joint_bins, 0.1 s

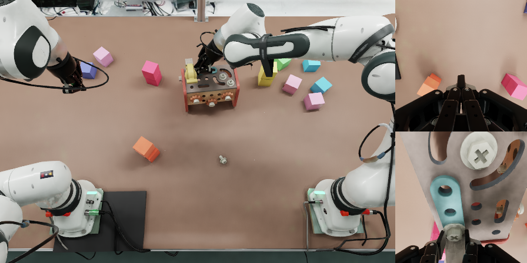R joints 3 42 45 -97 1 148 122, 518 32 177, -6 54 -84, -100 -6 3, 31. L joints 14 -44 -26 -145 -18 104 -92, 330 422 341, 0 0 -100, 100 1 0, 1. Camera -87 27 1040, 35 0 -94, 0 -100 0

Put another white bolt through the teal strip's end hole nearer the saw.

128 128 128 128 128 128 128 0 128 128 128 128 128 128 128 0
